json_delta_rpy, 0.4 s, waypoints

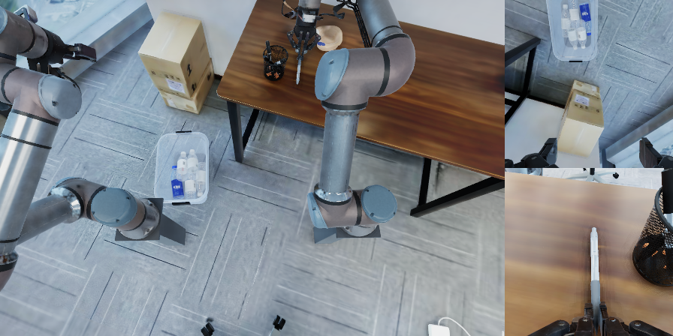R 604 -215 21, -49 8 -87, 15 99 0, 9. L 378 472 267, 49 0 -87, -1 100 -1, 87. Camera -201 -16 909, 35 0 -94, -1 -100 0

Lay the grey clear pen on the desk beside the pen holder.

{"right": {"position": {"x": 0.3, "y": 0.0, "z": -1.7}, "rotation": {"roll": -0.1, "pitch": 0.0, "yaw": 0.0}, "grip": 0.35}}
